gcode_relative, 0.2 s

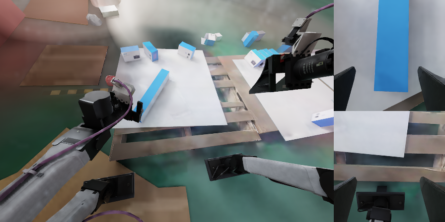R 270 -342 305, 47 1 -88, 0 -100 -1, 87. L 339 157 128, 73 -44 -52, -51 -86 0, 87. Camera 113 57 557, 39 -12 -91, -14 -99 7

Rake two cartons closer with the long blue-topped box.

T2 G91 G1 X1.1 Y-3.1 Z-2.8 A-0.1 B-0.3 C-0.5 S87.0
